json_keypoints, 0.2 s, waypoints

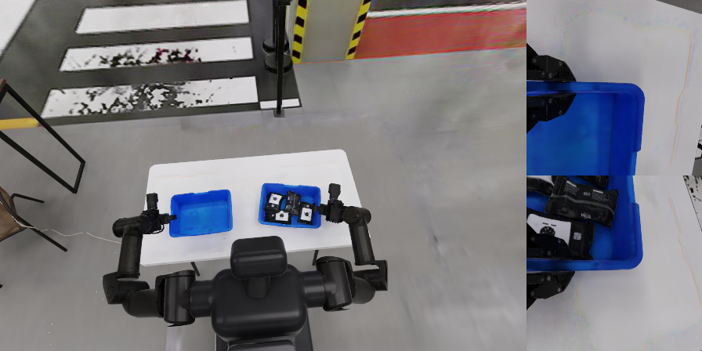R 452 -341 61, 45 9 -89, -17 -97 -18, 15. L 471 426 59, 43 -13 -89, 4 -99 17, 16. Camera -124 -18 1422, 51 -3 -86, -8 -100 -1
{"right": {"points": [397.9, -352.1, 167.4, 455.0, -324.2, 64.2, 449.1, -358.3, 57.7]}, "left": {"points": [419.4, 441.8, 166.2, 471.8, 408.2, 62.1, 470.5, 443.3, 56.2]}}

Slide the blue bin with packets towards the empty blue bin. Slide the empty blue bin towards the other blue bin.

{"right": {"points": [407.1, -345.5, 168.1, 460.3, -321.0, 62.9, 458.5, -340.6, 59.3]}, "left": {"points": [414.1, 406.4, 165.3, 465.3, 378.2, 60.0, 464.9, 398.5, 56.4]}}
